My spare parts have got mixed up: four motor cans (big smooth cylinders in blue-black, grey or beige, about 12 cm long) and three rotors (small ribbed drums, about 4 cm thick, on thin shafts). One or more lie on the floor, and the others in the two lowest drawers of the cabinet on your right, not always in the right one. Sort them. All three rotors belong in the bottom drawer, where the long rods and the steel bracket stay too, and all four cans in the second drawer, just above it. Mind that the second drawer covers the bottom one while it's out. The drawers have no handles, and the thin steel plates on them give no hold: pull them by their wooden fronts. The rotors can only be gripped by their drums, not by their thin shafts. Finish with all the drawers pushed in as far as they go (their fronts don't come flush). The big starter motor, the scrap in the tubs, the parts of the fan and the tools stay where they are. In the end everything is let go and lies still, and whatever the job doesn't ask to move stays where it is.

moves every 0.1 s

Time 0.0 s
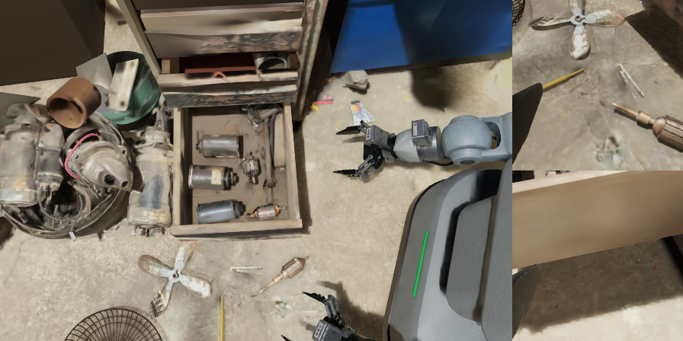C574 R542740325418556510513502599102e688665313 L513741231427556540546497589102e641667160

R500495498498496503500 L490497509501500499500
R500491495496493506500 L481494519502500498500
R502479499495489508488 L470486530504500497500
R502469500493487509487 L467484534504500496500e462536508
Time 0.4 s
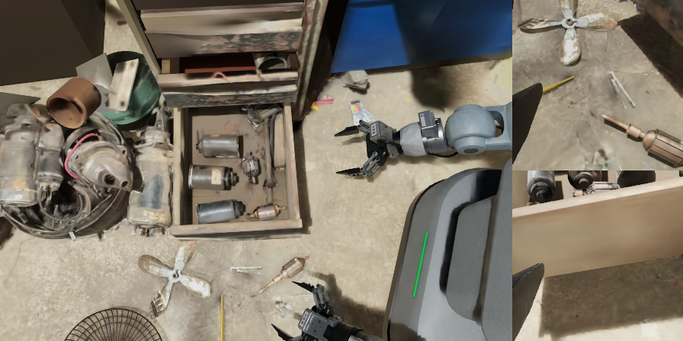C574 R541734323412548495501511599095e689661319 L506740239430559541546492589102e634675164

R499452511496489504473 L466482536502500496500e455537507
R496441518498491499480 L469483536501502496500
R490432522503492500473 L476485530501502497500
R489435526507494501482 L482489520501500497500
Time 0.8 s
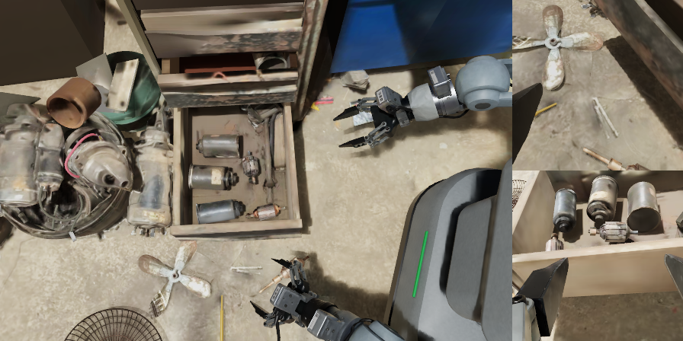C574 R539712330414548484489513599064e690653332 L496735250435563542546489588102e618687167

R487441527510496501477 L489494515500500497496e462508486
R484444529513497502486 L490494513500501498500e452501470
R480455523514499500491 L491495512498502498500
R476465519514501497500 L491494513499502498500
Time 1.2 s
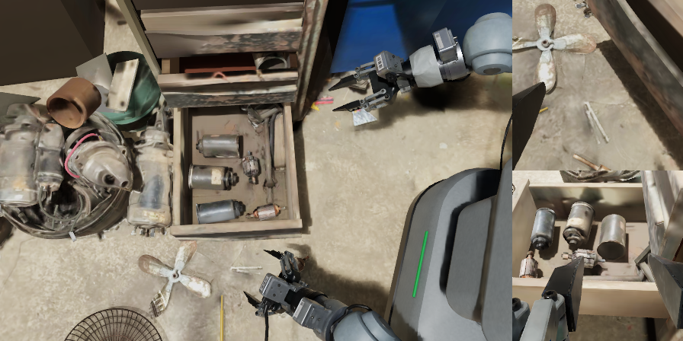C574 R533694341415552491487497599046e687652341 L492733255438566542545486588098e601689160

R476474511512501497500e473499548 L490493515499502498500
R478479507510501497500e471492550 L490495514498501497500e444496485
R484489503508501496500 L489493516497502497500e440494489
R486490501506501497500 L489492517498502497500
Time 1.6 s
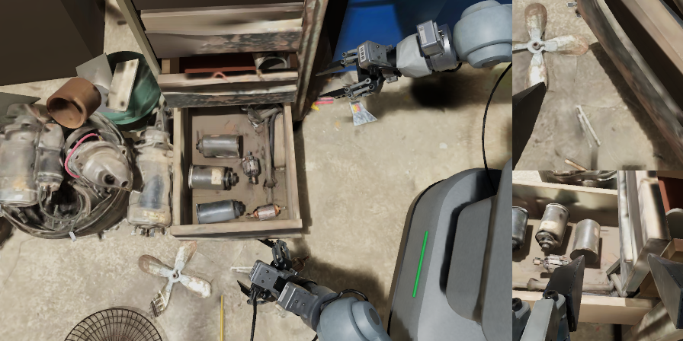C574 R526688345418557500490485598046e677652356 L489731260442570541545486588098e583688155

R488492500505501497500e473474543 L488492518498502496500
R489493501506501497500e470465546 L488493518497501495500e444492503
R489496500506501496500 L484490519497501496494e443491508
R489496500505501496500 L484490522498501496494
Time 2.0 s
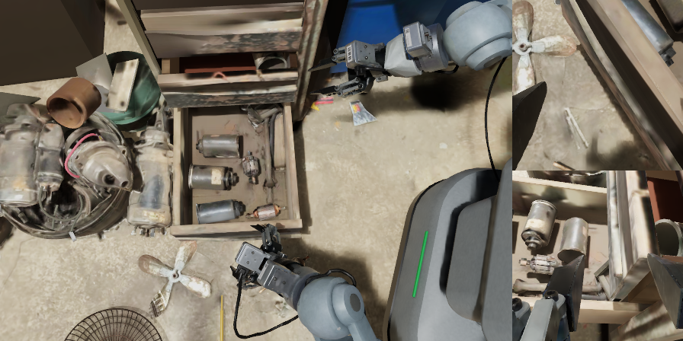C574 R521685346421561507492478597046e664640374 L485728268449576540545484588095e560686160

R488495501505501496500e462466534 L480491526498499495493
R489496502506501496500e459456534 L479492532498498494500e447495535
R489496502506501497500 L471494544499493494493e450500553
R490497502505501497500 L464497552499488495495
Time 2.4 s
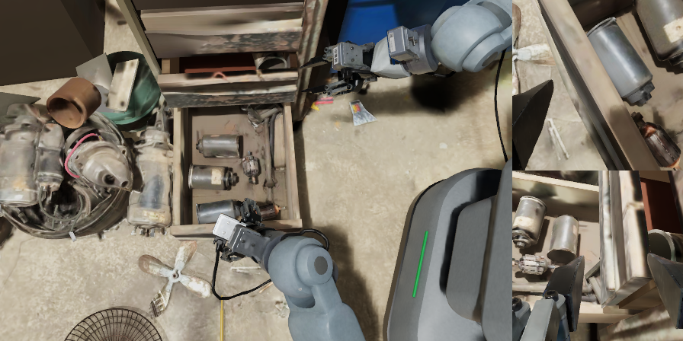C574 R517683346425564513493473596046e647622386 L476726283453581535537482591088e543685176

R491497503505501496500 L470504552499486494500
R491497504506501496500 L474510544498486492500e470493564
R489497504507501496500 L479513536497487491500e468484553
R489498503506502496500 L478510530496489492500
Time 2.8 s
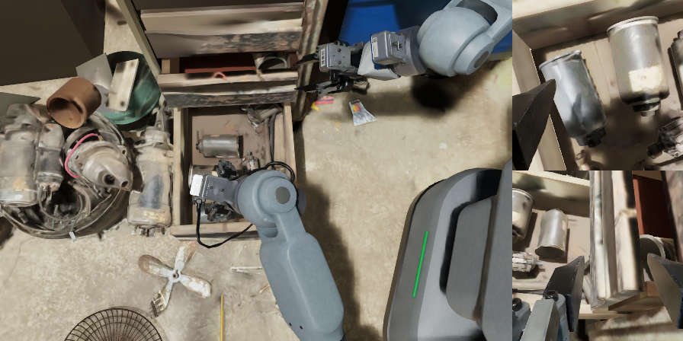C574 R513682347429567520494466594046e627597390 L467728301457587525518481597086e532684202

R487497502506502496500 L485510526496491492500
R486497502506502496500 L488510521496492492500
R487496501505501497500 L490508514497494494500e478476523
R489497501504501497500 L491505510497496495500e476475512
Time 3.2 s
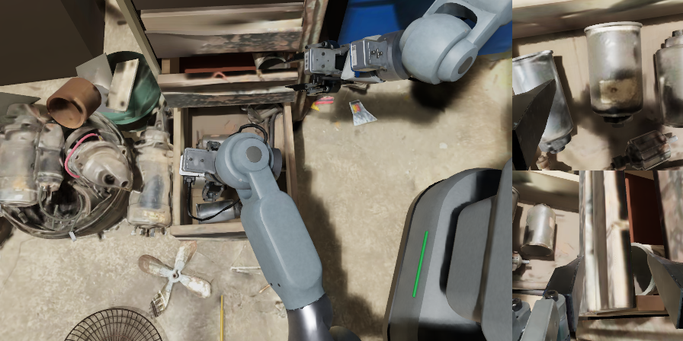C574 R509681348433569526495461592046e612586388 L465732310465592519507483598086e526678215

R494498501 L491502501497498499500
R497498501 L496501500
R500500500
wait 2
R499508503 L501517503
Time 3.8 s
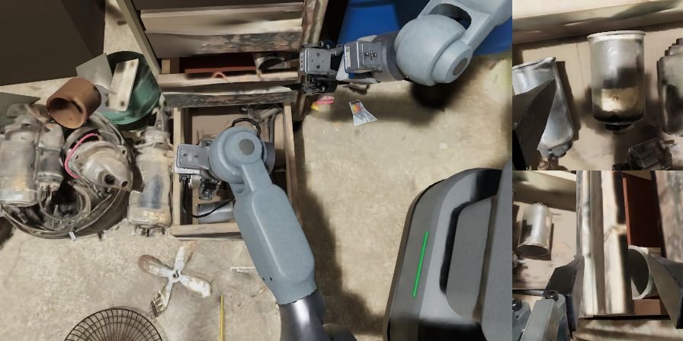C574 R508681348434570528495459591046e608584387 L462733310465592516505485599086e523675217

R499515506 L501532506
R501521508 L504543506499501499500e498498502
R502522508 L503542505e495495502
R502521507 L498536501
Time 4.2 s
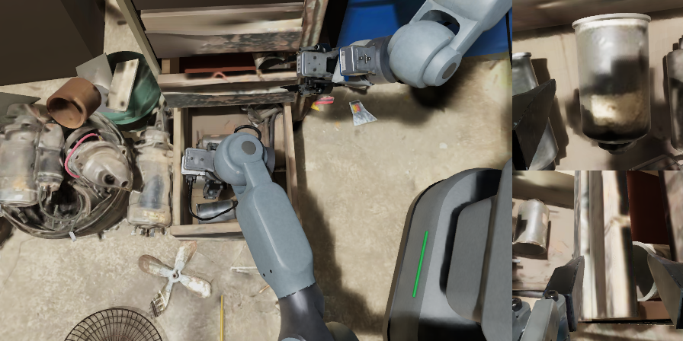C574 R507688351434569528495458591046e606587388 L463748313465592517506484599086e523675218

R502519507 L498533501
R502515506 L501530503
R502512505 L502530502e500498506
R501511505 L501523501e497496504
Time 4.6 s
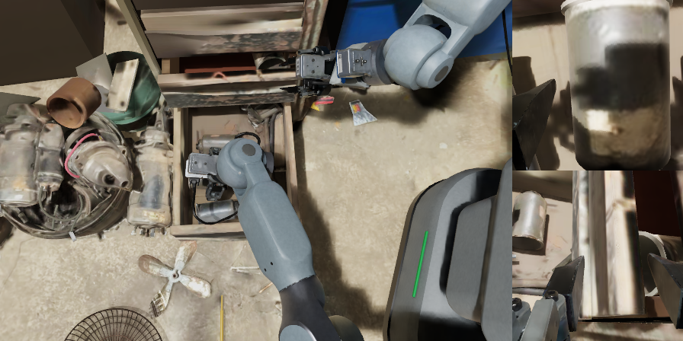C574 R507693352434570528495459591046e605589388 L463759315466593516506485599086e524675221

R501512505 L499515499
R502508503500500500471 L499505501500500500460
R502504501500500500471 L500501501500500500460
R501501500500500500480 L500500501500500500460
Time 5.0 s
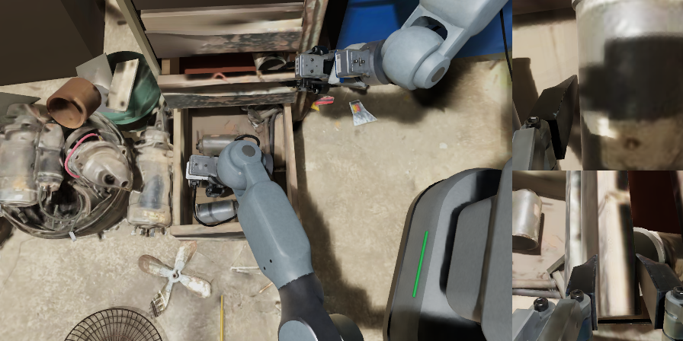C574 R507694354433569529495458590027e605590388 L463762314466593516506485599059e523674222

R502502497499500499491 L500500502500501500460e494494499
R502503498499500499491 L500500501500501500460e493493499
R502503498499500499491 L500500501500500500460
R502502498 L500494500
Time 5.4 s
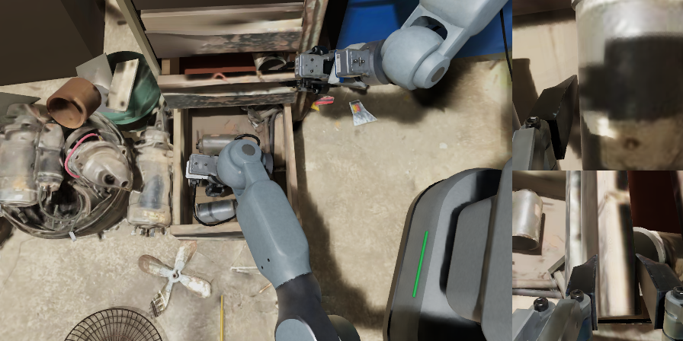C574 R507694354434569529496458591027e605590388 L463762315466593516506486599059e522672221

R502502498 L500488499
R502503498 L502475498501500500460
R502503498 L502464498501501501460e488490484
R502503498 L502454500502501501460e486487484
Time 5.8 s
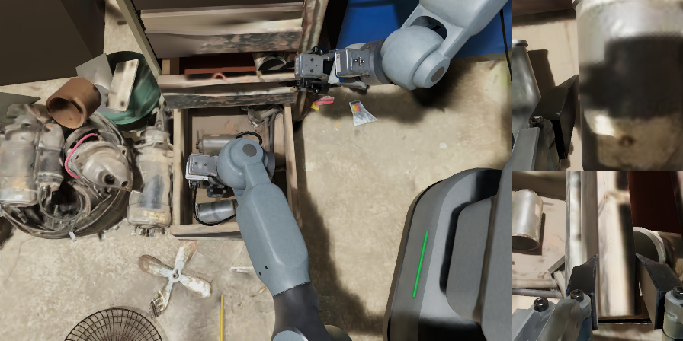C574 R507694354434569529496458591027e605590388 L464753312466593515506486599057e519671217

R502502498 L501449500501501501460
R502502498 L503449499
R502503498 L503448499
R502503498 L501467501
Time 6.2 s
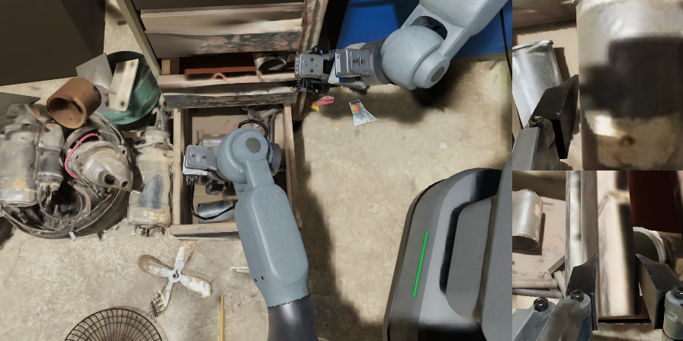C574 R507694354434569529496458591027e605590388 L466736310466593515506486599057e515667213

R502503498 L499485504e493491496
R502503498 L500497501e495494497
R502502498 L497496500
R502502498 L498496501
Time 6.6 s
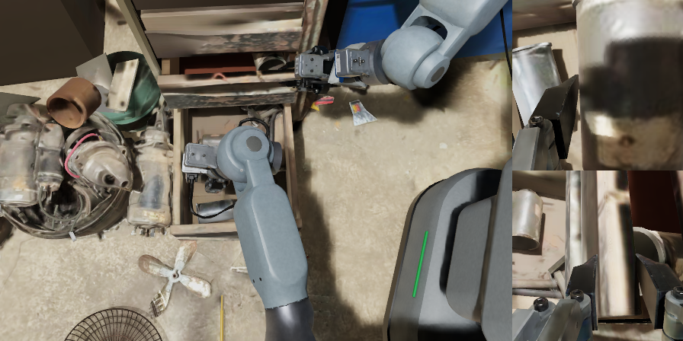C574 R507694354434569529496458591027e605590388 L466734311466593515506486599057e514665213

R502503498 L498496502
R502503498 L499497502
R502503498 L499497501
R502503498 L499497501
R502502498 L499497502
R502503498 L499497501
R502503498 L499497501
R502503498 L499497501
R502503498 L499497501
R502502498 L499497501
R502503498 L499498501
R502503498 L499498501
